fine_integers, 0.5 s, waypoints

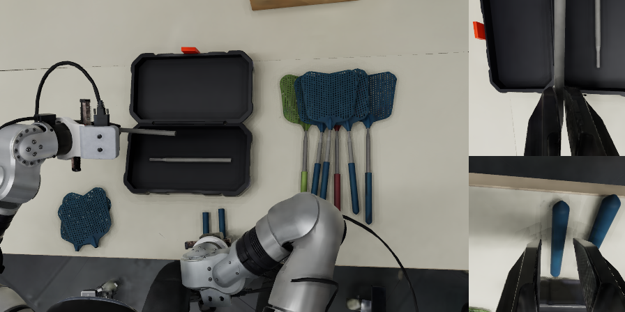R 177 -28 22, 26 2 -97, -8 100 -1, 26. L 357 136 161, 34 -39 -86, -91 9 -40, 7. Camera 145 -201 864, 22 17 -96, 2 -98 -17
17677,-2802,2234,-1186,28792,77,2582,35744,13602,16118,-19373,23144,-8383,669

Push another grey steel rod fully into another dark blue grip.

17746,-2747,1286,-1201,28742,130,2638,35743,13595,16118,-19351,23213,-8384,0
